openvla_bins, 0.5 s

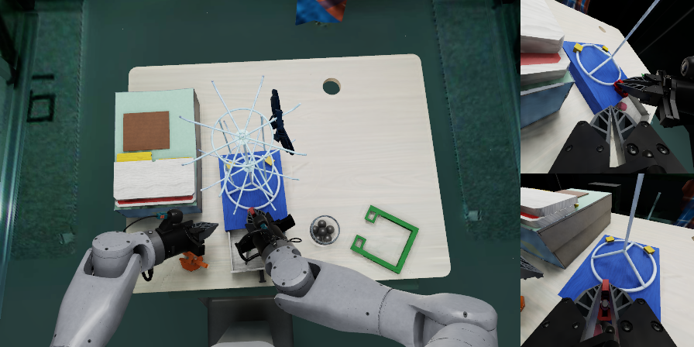R -18 94 1105, -34 -51 79, 88 -46 9, 8. L -107 128 1080, 73 -20 65, 68 33 -66, 0. Camera 1163, 0 -23 -97

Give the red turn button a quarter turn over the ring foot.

133 126 128 128 145 199 0 128 128 128 128 128 128 0
